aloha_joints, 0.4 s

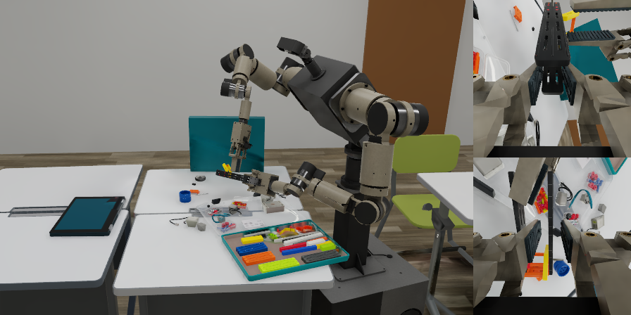R joints -105 -103 -43 76 -45 36 -64, 410 -17 152, 28 30 -91, 72 56 41, 24. L joints -137 -80 146 -106 -53 31 -25, 370 9 110, 20 -96 -21, -33 -27 91, 23. Camera 993 1618 833, -32 -88 -34, -94 34 0
[-2.384, -1.401, 2.540, -1.844, -0.932, 0.545, -0.441, 0.31, -1.839, -1.796, -0.757, 1.326, -0.784, 0.635, -1.113, 0.32]

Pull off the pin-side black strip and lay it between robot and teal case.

[-2.380, -1.407, 2.533, -1.845, -0.932, 0.554, -0.437, 0.00, -1.894, -1.819, -0.779, 1.272, -0.785, 0.627, -1.132, 0.31]
